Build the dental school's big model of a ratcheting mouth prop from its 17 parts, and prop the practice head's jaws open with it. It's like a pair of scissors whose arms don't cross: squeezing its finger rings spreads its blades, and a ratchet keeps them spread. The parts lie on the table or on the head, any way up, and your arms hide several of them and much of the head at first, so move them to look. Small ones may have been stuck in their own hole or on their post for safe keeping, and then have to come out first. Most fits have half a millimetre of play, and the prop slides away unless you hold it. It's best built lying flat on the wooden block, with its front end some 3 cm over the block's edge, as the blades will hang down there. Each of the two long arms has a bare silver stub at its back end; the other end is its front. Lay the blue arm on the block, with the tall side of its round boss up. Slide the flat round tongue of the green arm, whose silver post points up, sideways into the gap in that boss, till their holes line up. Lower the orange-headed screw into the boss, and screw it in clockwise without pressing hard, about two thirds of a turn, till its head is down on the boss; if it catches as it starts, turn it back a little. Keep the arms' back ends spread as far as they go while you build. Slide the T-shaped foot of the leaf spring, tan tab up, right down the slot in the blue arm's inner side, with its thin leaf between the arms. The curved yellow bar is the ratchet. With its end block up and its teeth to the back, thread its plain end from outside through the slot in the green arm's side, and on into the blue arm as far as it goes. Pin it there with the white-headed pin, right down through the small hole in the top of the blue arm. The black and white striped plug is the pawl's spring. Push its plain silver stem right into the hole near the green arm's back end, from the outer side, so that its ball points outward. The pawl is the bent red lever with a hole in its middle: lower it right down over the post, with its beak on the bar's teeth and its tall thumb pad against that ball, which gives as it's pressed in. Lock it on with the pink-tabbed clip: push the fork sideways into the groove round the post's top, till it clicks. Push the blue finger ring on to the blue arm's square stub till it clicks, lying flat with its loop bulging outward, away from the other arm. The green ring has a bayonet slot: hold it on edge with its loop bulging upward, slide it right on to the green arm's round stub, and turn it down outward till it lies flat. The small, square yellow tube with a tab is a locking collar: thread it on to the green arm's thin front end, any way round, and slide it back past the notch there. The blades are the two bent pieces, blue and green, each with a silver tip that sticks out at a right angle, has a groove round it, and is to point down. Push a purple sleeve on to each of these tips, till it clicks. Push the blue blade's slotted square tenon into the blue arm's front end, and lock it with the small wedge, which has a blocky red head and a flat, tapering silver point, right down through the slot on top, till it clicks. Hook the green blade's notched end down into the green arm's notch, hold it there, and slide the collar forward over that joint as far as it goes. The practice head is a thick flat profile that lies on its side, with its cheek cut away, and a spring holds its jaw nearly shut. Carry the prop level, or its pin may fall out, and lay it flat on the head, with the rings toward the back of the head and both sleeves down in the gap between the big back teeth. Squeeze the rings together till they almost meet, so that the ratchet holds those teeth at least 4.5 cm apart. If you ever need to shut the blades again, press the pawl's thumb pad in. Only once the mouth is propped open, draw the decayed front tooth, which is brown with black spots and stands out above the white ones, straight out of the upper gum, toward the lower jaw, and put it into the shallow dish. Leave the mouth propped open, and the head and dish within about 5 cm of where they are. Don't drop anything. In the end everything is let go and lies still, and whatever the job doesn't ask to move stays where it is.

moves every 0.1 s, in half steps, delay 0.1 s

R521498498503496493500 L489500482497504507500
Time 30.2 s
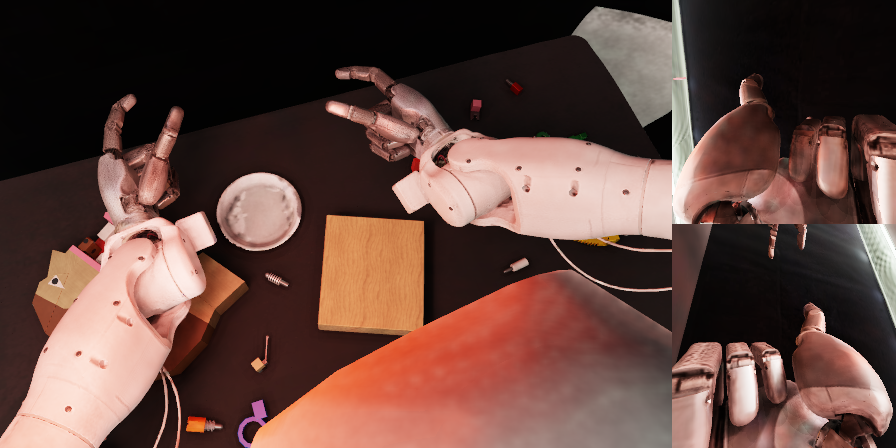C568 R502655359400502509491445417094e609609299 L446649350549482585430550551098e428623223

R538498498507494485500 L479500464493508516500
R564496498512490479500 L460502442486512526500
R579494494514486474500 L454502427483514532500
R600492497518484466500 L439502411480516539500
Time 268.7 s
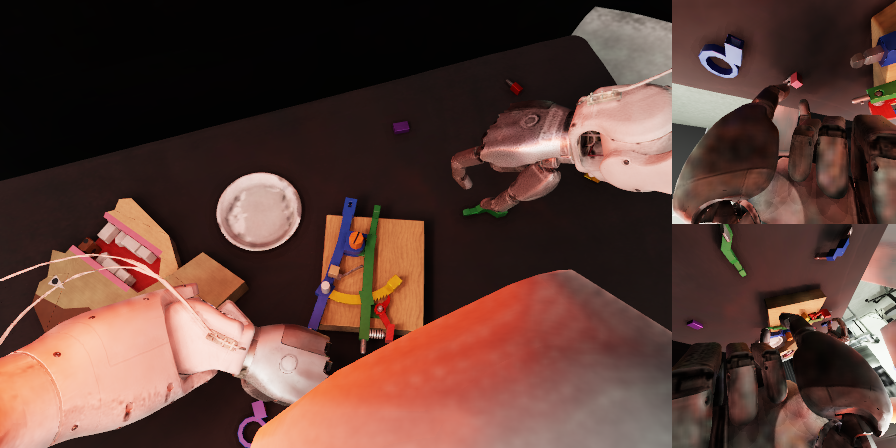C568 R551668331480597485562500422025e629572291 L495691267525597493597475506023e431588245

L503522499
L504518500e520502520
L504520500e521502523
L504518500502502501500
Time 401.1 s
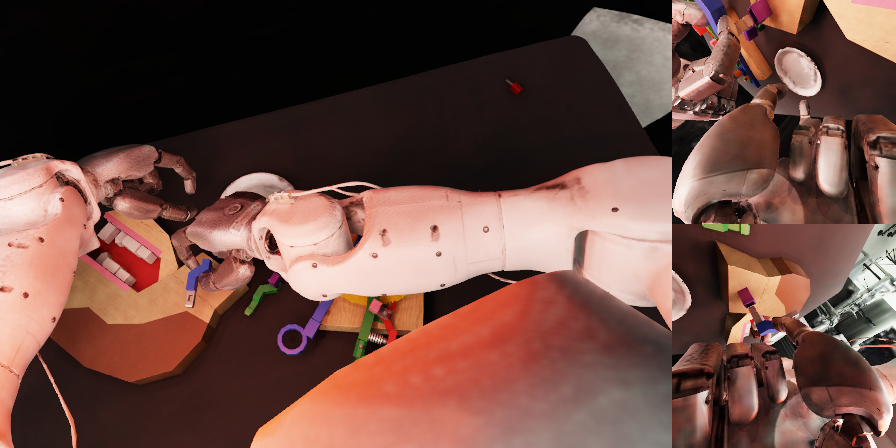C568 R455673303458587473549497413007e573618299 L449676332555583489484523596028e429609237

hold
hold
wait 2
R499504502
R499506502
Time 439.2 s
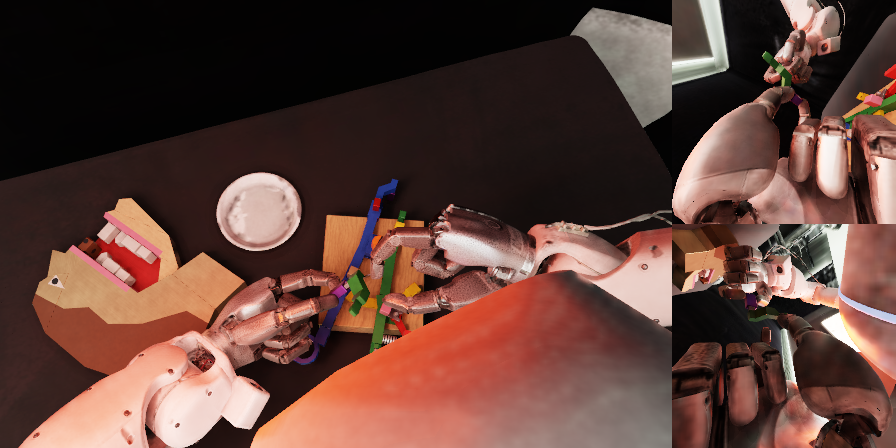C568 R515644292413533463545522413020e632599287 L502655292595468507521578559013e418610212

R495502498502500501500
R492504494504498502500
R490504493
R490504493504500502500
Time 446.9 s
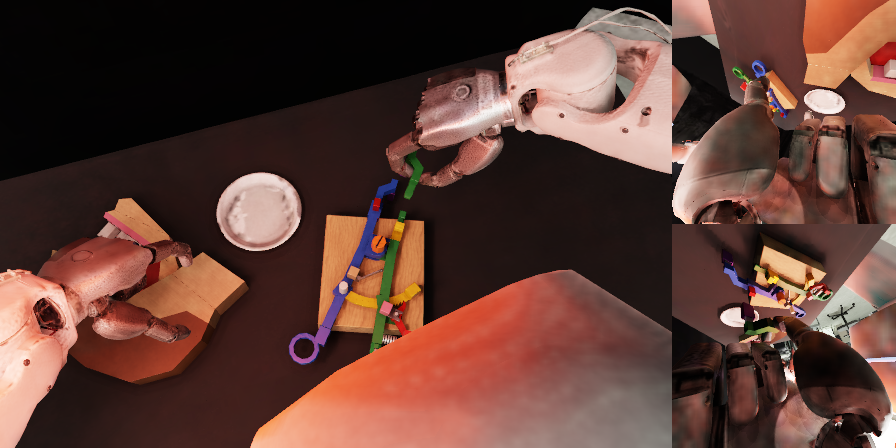C568 R529666334476595481587512452009e621597296 L448663293524597497495505600078e412590197

R505598513506496492494 L469494490508520521500
R504586511505496494494 L474488479500526509500
R502566505 L508494488498528504500
R498548499 L539502500497530501500
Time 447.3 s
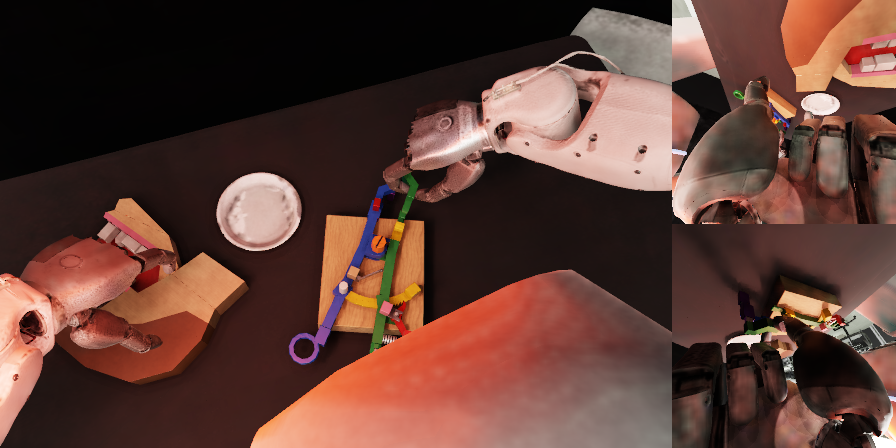C568 R530681336480597483588510454009e616602298 L446662291517598495511504599078e412589198

R498524499 L572512515496530498500
R498506499 L592518524498526499500
L609520532499524497500
Re494488508 L614522539500522496500
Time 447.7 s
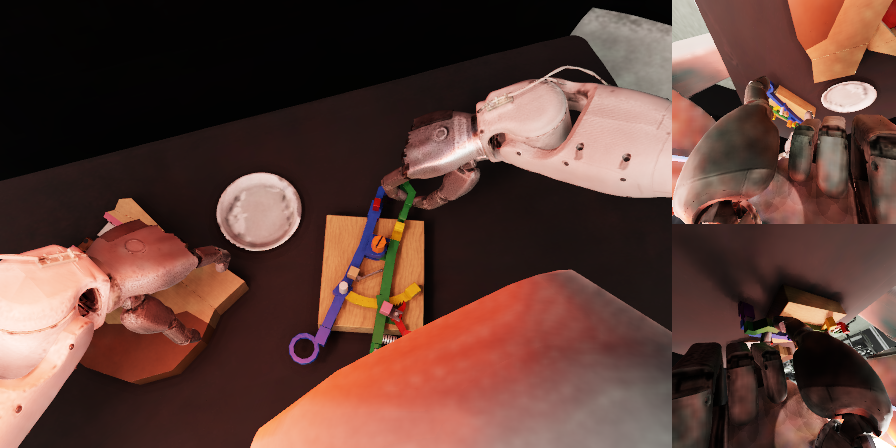C568 R529684335481597483589510455009e614604298 L467666296516598489533505594078e415590214

Re494486508 L615524541500518496500
L616524540499516497500
L615524541500514496500
L615524541498514495500e553534586
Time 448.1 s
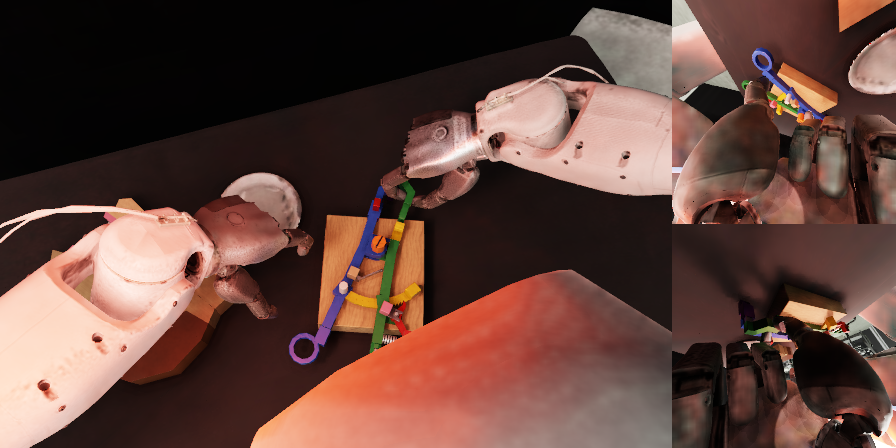C568 R529684336480597483589510455009e614603299 L488671304517598487542505591078e422594230

L610524539500512496500
L604524536500510496500
L585520530499508497500
Re493488506 L568516524499508497500
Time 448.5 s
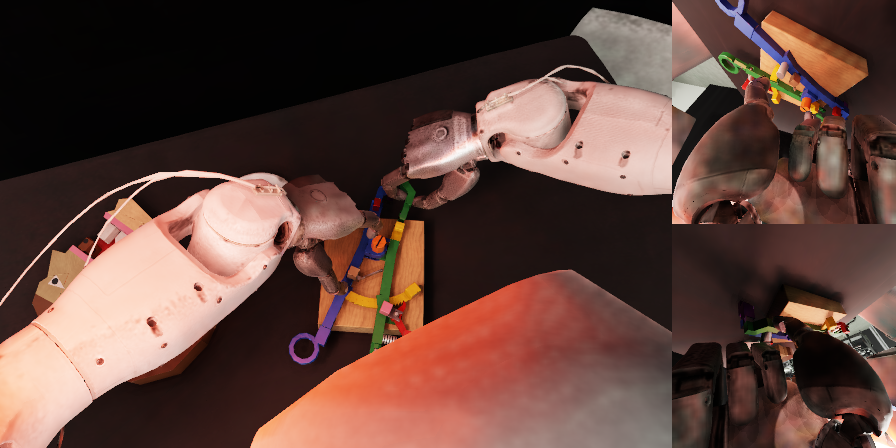C568 R529684336480597483589510455008e613602299 L509676312519597485549504587078e433600245

Re492486507 L537524515
L518534504
L504522500
L502506501
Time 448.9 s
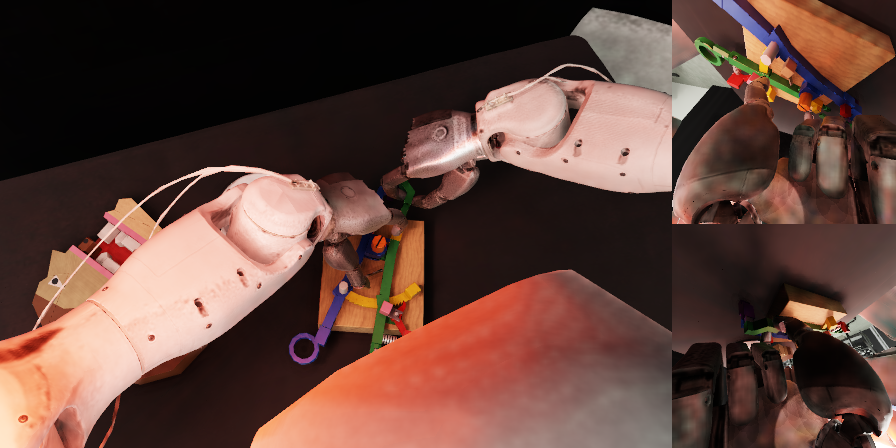C568 R529684336480597483588510455008e613601300 L514681313519597484551504586078e438603249

hold
hold
hold
hold
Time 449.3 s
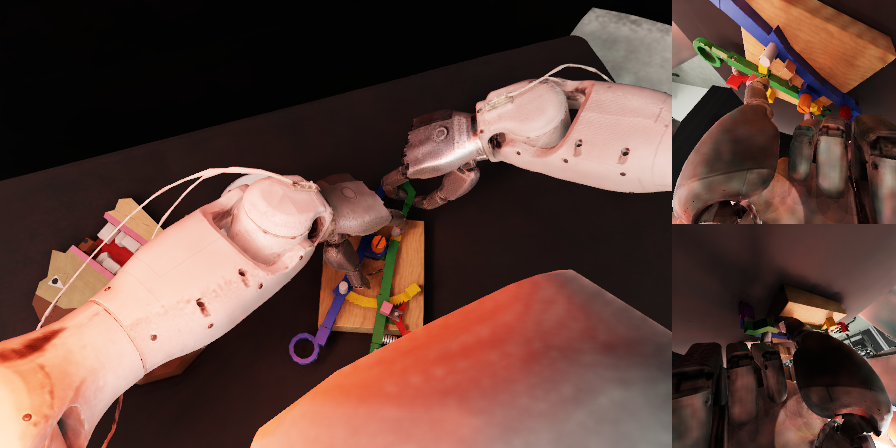C568 R529684336480597483589510455008e613601300 L514681314519597484551504586078e438603249

hold
R500504500501498498494
R500506500
R498508499501498498494
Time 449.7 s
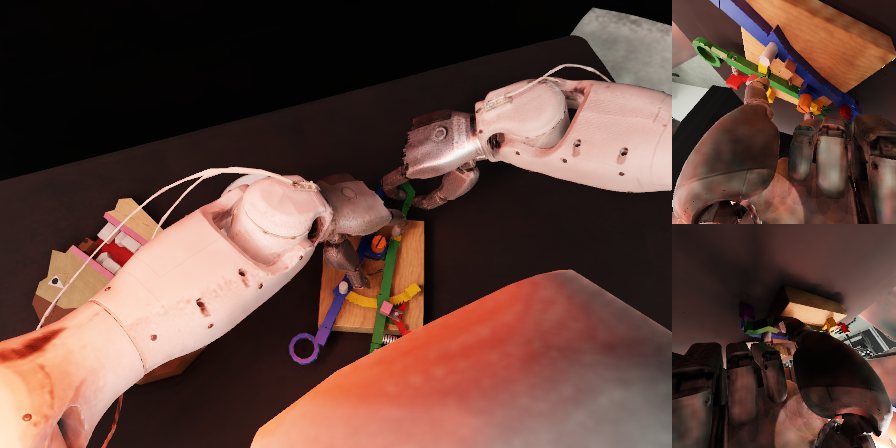C568 R529685336481597483589509455008e612601300 L514681314519597484551504586078e438603249

R498506499
hold
hold
hold
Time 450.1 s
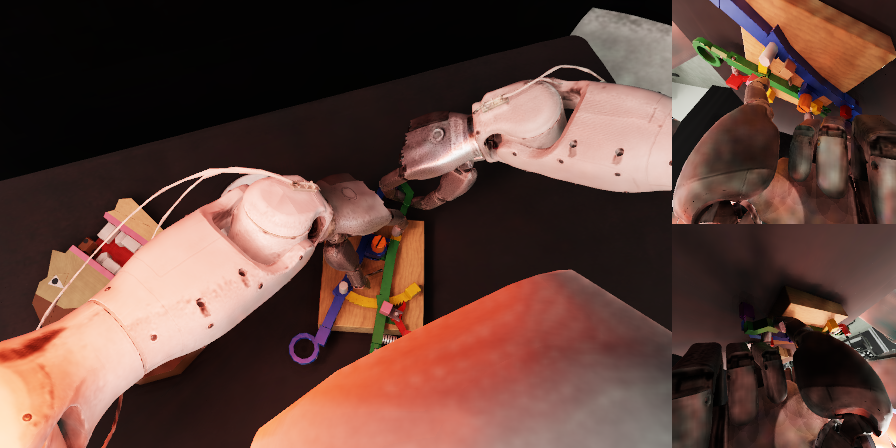C568 R529685336482597483589509456008e612601300 L514681314519597484551504586078e438603249

hold
R500504500
R500506500501498498494
R501504498
R500504500
R500506500
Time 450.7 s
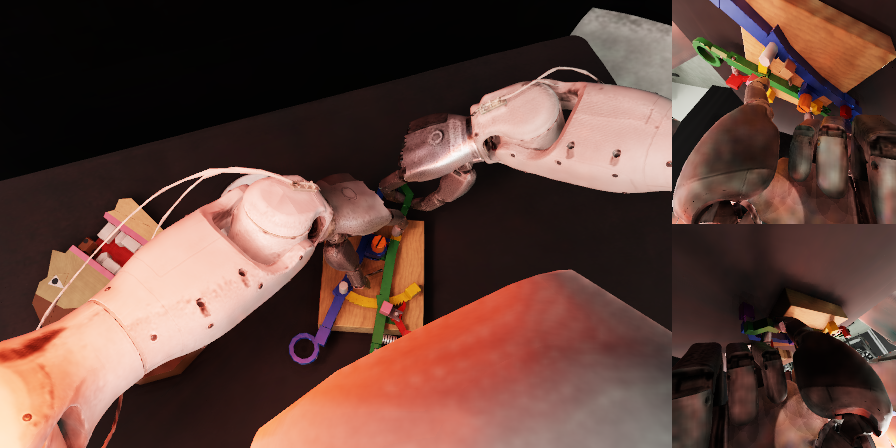C568 R529686336483597484589509456008e611602300 L514681314519597484551504586078e438603249

R500506500
R500506500
R501506498e493490506
R501506498e493488506
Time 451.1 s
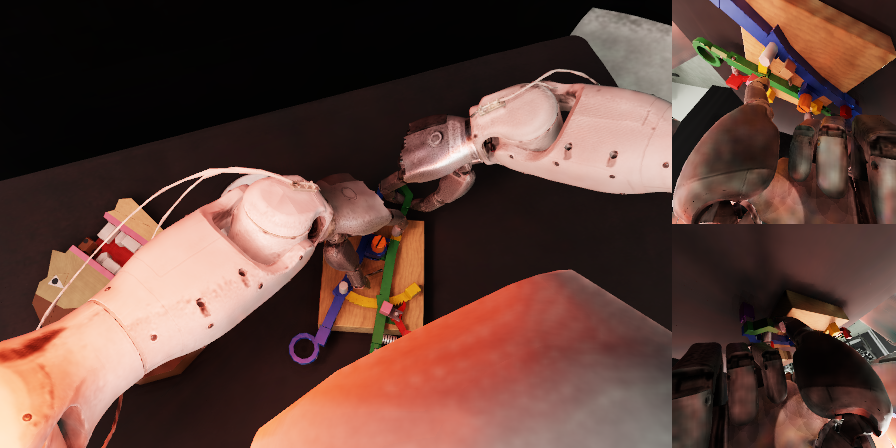C568 R529688335483597483590509457008e610602301 L514681314519597484551504586078e438603249

hold
hold
hold
hold
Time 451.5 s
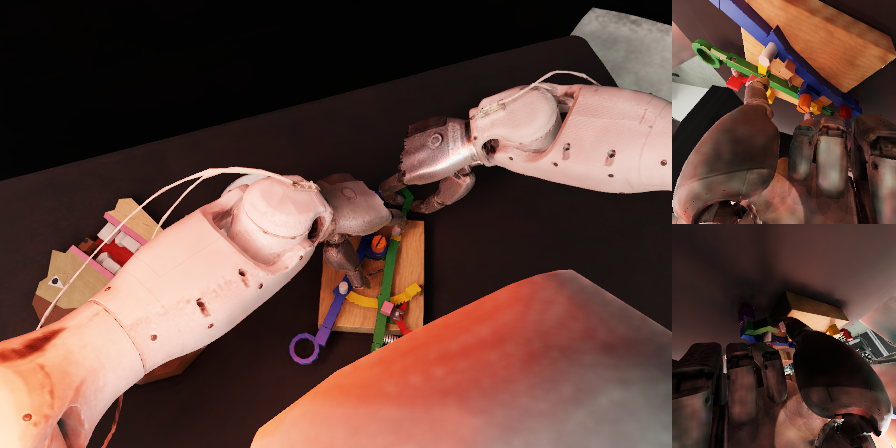C568 R529688336483597483590509457008e610601301 L514681314519597484551504586078e438603249

L500504500
L503508499
R499500502 L503510499
L500508500500498500500
L500508500
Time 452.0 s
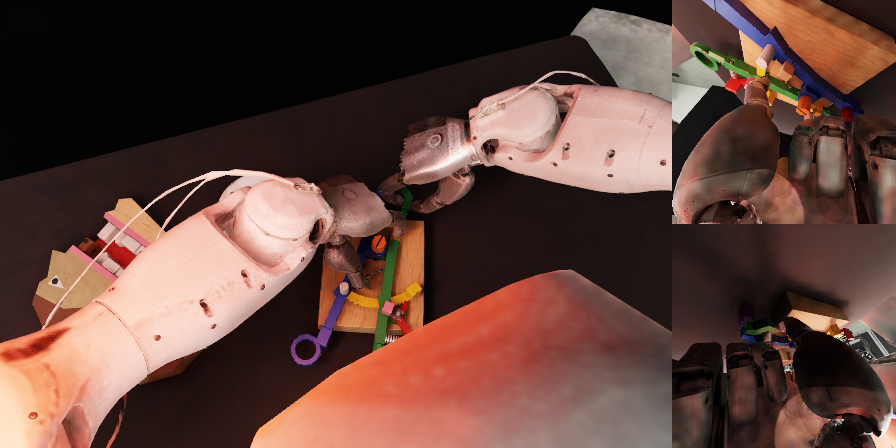C568 R529688336483597483590509456008e609601301 L515683314519597484551504586078e439604249

L500508500
L500504500
Re493488506 L501502503
Re493488506 L502502505
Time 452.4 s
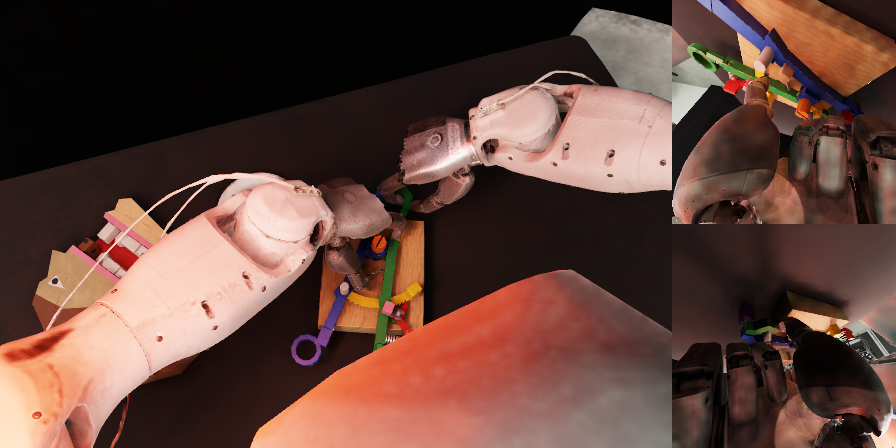C568 R529688336483597483589509456008e609600301 L515684314520597484550504586078e439605250

L502502505
L502502505
L503500508
L502498505
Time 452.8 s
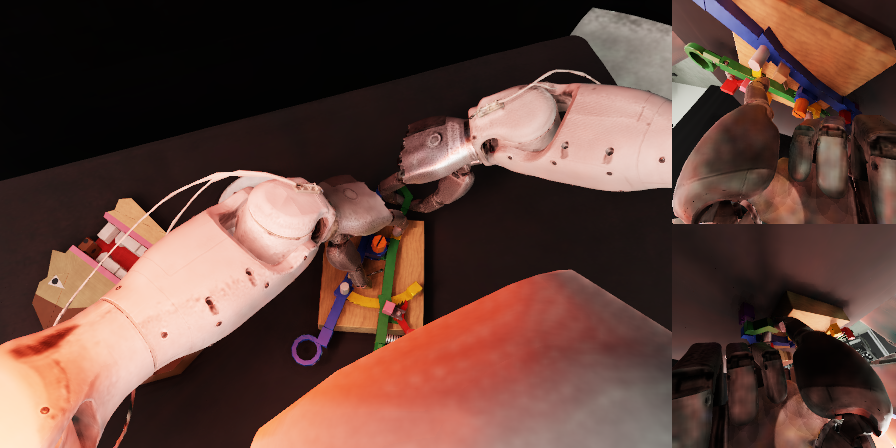C568 R529688336483597483590509456008e609599302 L515684315519597484550504586078e440605250

L502500505
L502500505
L503500503
hold
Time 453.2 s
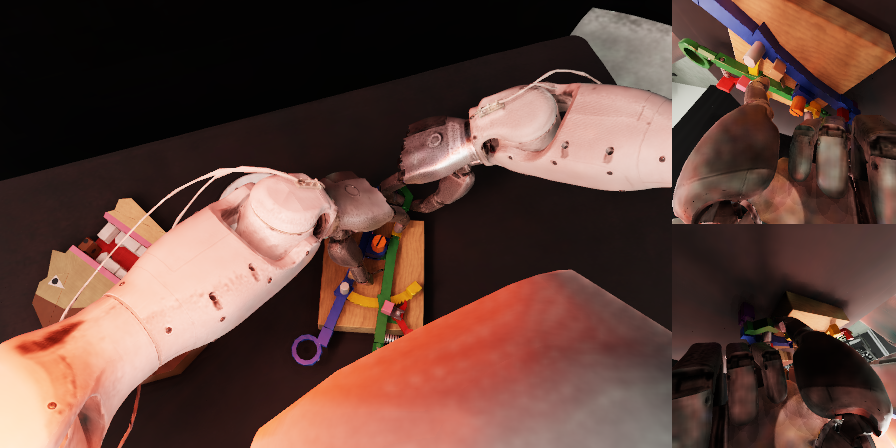C568 R529688336483597483590509456008e608599302 L515684316519597484550504586078e441605251

Re496492505
Re496492505
hold
hold
